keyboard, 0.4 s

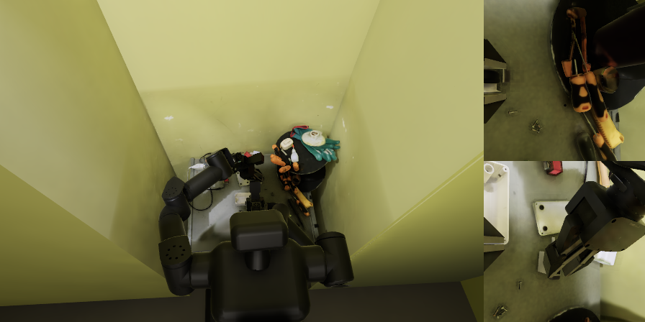R 31 1248 572, -3 69 72, 100 0 5, 2. L 60 1258 680, 62 79 -3, -5 0 -100, 26. Camera 1303, -2 85 53, 100 2 0

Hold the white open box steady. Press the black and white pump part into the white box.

R> x2 L> a13 r32 s4 x26
